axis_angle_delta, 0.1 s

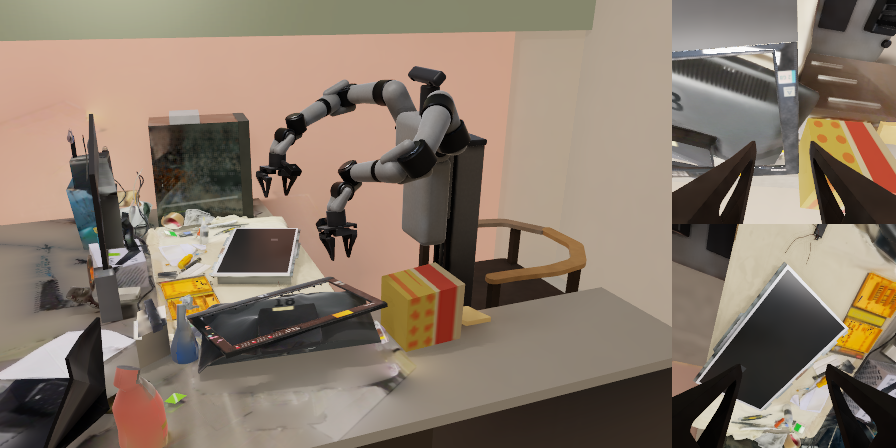R 433 -207 298, 9 9 -99, 93 35 12, 80. L 331 134 194, -3 23 -97, -99 -13 -1, 49. Camera 917 1697 901, -32 -88 -34, -94 34 0

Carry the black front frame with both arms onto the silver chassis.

right position: 4.2 -1.1 -0.1; rotation: 0.16 -0.15 0.98 13.9; gripper: 8.0
left position: 0.1 -3.6 -3.4; rotation: 0.90 0.31 0.32 7.7; gripper: 5.0
